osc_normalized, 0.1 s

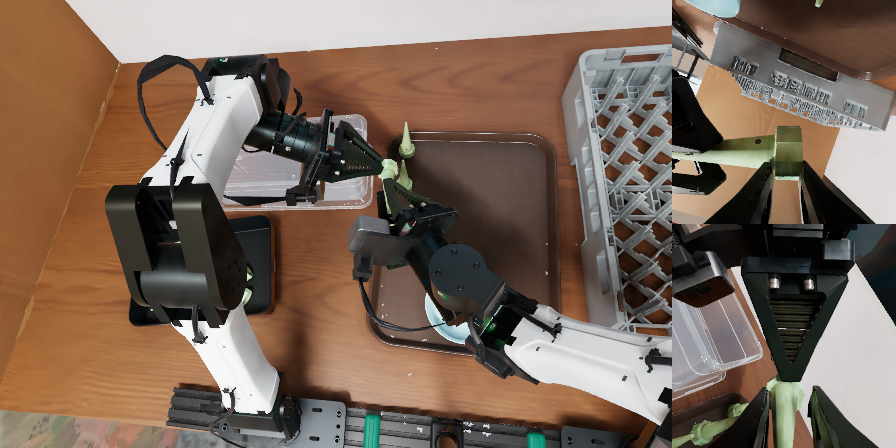R 308 86 208, 84 54 -7, 35 -44 83, 21. L 357 109 203, -8 -87 -48, 93 11 -35, 14. Camera 40 24 754, 37 22 -91, 10 -98 -19

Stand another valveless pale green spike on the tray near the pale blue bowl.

[0.001, -0.003, 0.003, 0.004, 0.001, 0.001, 0.84, -0.001, 0.001, -0.011, 0.008, -0.003, 0.000, 0.85]
